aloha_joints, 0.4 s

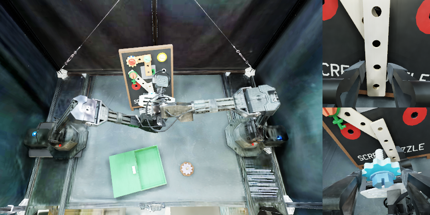R joints 0 14 -5 -46 70 108, 138 15 210, 67 23 -71, 4 -96 -28, 53. L joints 1 38 -3 65 81 48, 208 19 86, 89 12 -43, 18 -98 11, 30. Camera -286 -20 962, 44 -1 -90, -1 -100 0
[0.021, 0.669, -0.047, 1.136, 1.407, 0.842, 0.50, -0.004, 0.252, -0.086, -0.797, 1.215, 1.878, 0.90]

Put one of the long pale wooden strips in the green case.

[-0.043, 0.599, 0.007, 1.061, 1.424, 0.839, 0.00, 0.092, 0.134, -0.050, -0.762, 1.268, 1.803, 0.20]
